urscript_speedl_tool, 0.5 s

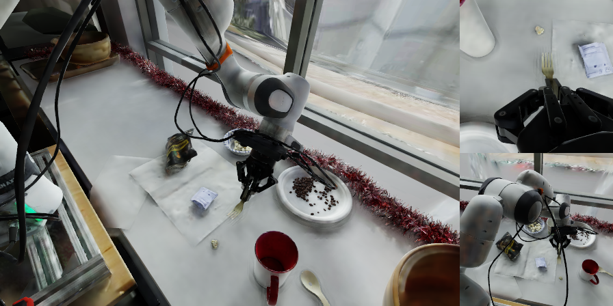R 53 528 416, -36 81 -46, -78 1 63, 11. Camera 571, 1 66 75, 100 -1 0

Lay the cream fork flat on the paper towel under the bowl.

speedl(in_tool([-0.051, 0.082, -0.103, 0.21, -0.41, -0.51]), a=5)
rq_move(255)
